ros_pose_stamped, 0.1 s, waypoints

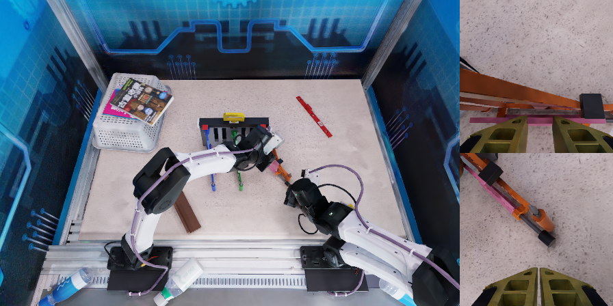R 211 -194 71, 69 16 -71, -11 -94 -33, 0. L 338 -117 89, 42 -53 -74, -78 -62 -1, 17. Camera -151 12 970, 49 1 -87, 0 -100 -1
right_pose: {position: {x: 0.2109, y: -0.1940, z: 0.0710}, orientation: {x: -0.916, y: 0.115, z: -0.360, w: 0.133}}
right_gripper: {position: 0.0000}
left_pose: {position: {x: 0.3378, y: -0.1170, z: 0.0890}, orientation: {x: 0.839, y: -0.405, z: 0.328, w: 0.156}}
left_gripper: {position: 0.0171}

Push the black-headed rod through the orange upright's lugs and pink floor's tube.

right_pose: {position: {x: 0.2153, y: -0.2117, z: 0.0610}, orientation: {x: -0.874, y: 0.247, z: -0.407, w: 0.100}}
left_pose: {position: {x: 0.3388, y: -0.1178, z: 0.0909}, orientation: {x: 0.833, y: -0.412, z: 0.334, w: 0.154}}
left_gripper: {position: 0.0017}
